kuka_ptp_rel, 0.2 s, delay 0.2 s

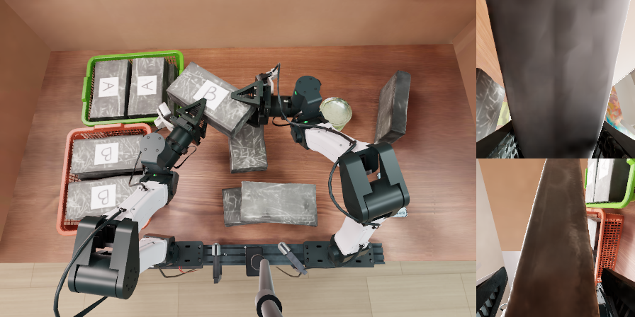R joints 20 109 61 48 -68 90, 377 45 254, 5 100 0, 0 0 -100, 87. L joints -8 80 24 55 27 -93, 373 130 245, 83 -56 1, 3 6 100, 48. Camera 15 26 913, 31 2 -95, 0 -100 -2

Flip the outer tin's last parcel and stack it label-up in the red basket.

R: PTP_REL {A1 -2.48, A2 -1.43, A3 -1.88, A4 0.08, A5 -2.54, A6 -0.61}
R: GRIP(87.8)
L: PTP_REL {A1 1.56, A2 0.89, A3 0.76, A4 0.21, A5 1.61, A6 0.04}
L: GRIP(3.6)
